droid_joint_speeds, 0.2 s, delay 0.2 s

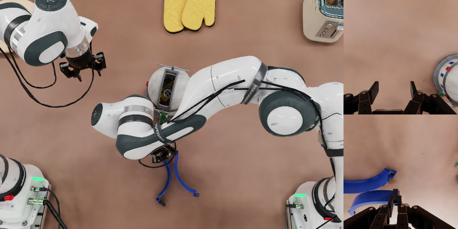R joints 47 57 42 -81 -34 84 11, 140 -9 56, -4 -62 -79, 100 -7 0, 13. L joints -42 -18 6 -148 5 131 -60, 345 286 223, 2 1 -100, 36 -93 0, 65. Camera -143 -27 1090, 38 3 -92, 6 -100 0

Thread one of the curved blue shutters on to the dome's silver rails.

[0.00, -0.07, 0.00, -0.01, 0.04, -0.04, -0.02, 1.00, 0.00, 0.00, 0.00, 0.00, 0.00, 0.00, 0.00, 0.28]
